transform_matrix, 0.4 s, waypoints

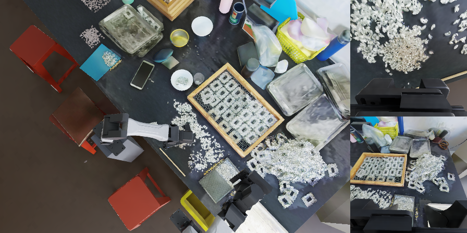R 336 -300 215, 74 2 -67, 3 -100 1, 74. L 196 88 29, -1 2 -100, -47 -88 -1, 18. Camera 141 -60 1320, 15 16 -98, 73 -68 0
right matrix: 0.673 0.033 0.739 0.336 0.027 -0.999 0.020 -0.300 0.739 0.006 -0.673 0.215; gripper: 0.074
left matrix: 0.884 -0.468 -0.011 0.196 -0.468 -0.884 0.018 0.088 -0.018 -0.011 -1.000 0.029; gripper: 0.018

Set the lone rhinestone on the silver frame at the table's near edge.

right matrix: 0.674 0.033 0.738 0.336 0.027 -0.999 0.020 -0.300 0.738 0.006 -0.675 0.214
left matrix: 0.852 -0.523 -0.011 0.195 -0.523 -0.852 0.020 0.088 -0.020 -0.011 -1.000 0.011
